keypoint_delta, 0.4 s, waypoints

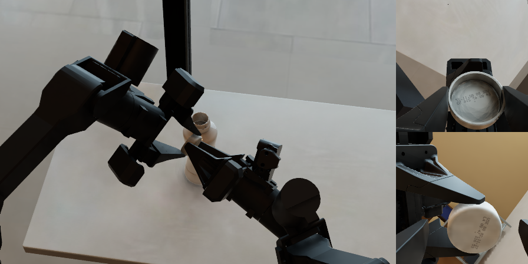R -5 864 640, -76 -24 60, 25 75 61, 65. L -22 858 646, 64 75 16, 59 -61 52, 33. Camera 1173, 0 79 61, 100 0 0

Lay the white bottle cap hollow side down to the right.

R499500499512532528492468476 L500501500495506494508492505
